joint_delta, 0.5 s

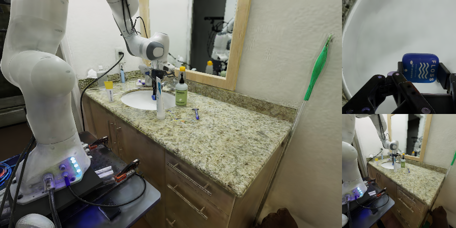R joints 8 20 5 -121 9 139 32, 551 152 33, -5 13 -99, 46 88 9, 52. Camera -82 -566 382, 66 61 -44, 69 -73 1

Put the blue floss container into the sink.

R536598513566505536554460
